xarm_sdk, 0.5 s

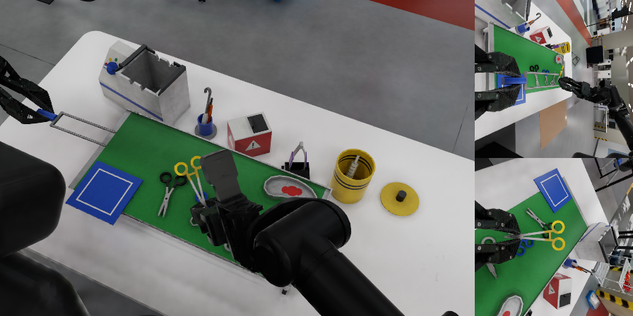R 374 -70 147, 40 55 -74, 77 -63 -5, 9. L 382 281 232, -1 -91 -42, -100 1 -1, 14. Camera -14 -316 1007, 50 23 -83, 42 -91 0
right.set_servo_cartesian([373.9, -70.1, 147.4, -176.1, -42.4, 48.2])
right.set_gripper_position(85)
left.set_servo_cartesian([382.3, 281.4, 232.4, -179.1, -65.0, -91.3])
left.set_gripper_position(126)

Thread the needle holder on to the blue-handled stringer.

right.set_servo_cartesian([375.5, 24.4, 157.0, -167.6, -68.7, 61.3])
right.set_gripper_position(0)
left.set_servo_cartesian([382.1, 281.5, 232.3, -179.2, -65.0, -91.2])
left.set_gripper_position(0)
